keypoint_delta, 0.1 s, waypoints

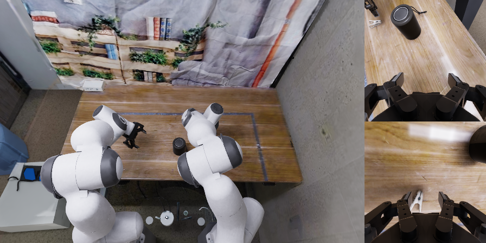R 140 1170 691, -14 97 18, -99 -13 -6, 52. L -222 1101 587, 50 87 0, -40 23 -89, 85. Camera 1239, 1 84 55, 100 -1 0

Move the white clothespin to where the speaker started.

R496498527512501477520509495 L465502501516495497516485504
